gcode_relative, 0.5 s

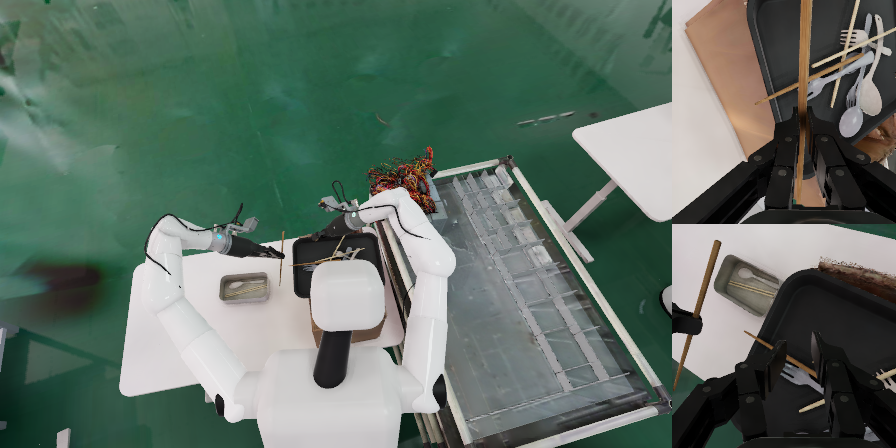R 546 42 430, 19 56 -80, 49 -76 -41, 21. L 491 176 398, 17 -64 -75, -18 -77 62, 5. Camera -107 -27 1581, 52 0 -85, -3 -100 -2

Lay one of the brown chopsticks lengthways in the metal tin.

T1 G91 G1 X-4.0 Y-18.6 Z-9.2 A-8.7 B-5.8 C11.1 S20.6
T2 G91 G1 X6.9 Y53.2 Z-30.4 A11.5 B-5.7 C-8.4 S0.0
